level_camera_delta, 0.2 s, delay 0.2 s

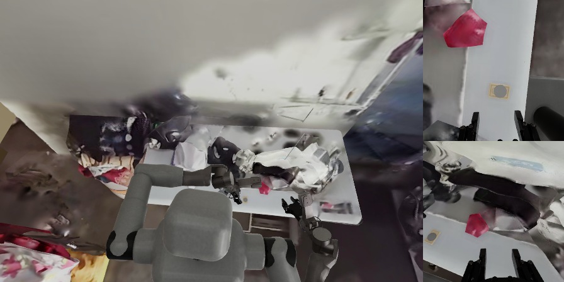R 387 1103 358, -21 57 80, 97 0 25, 38. L 167 1180 404, 39 92 1, 5 -1 -100, 52. Camera 1227, 2 85 53, 100 -2 0

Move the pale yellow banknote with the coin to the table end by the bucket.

R500500500500500500501 L521506500502507504499
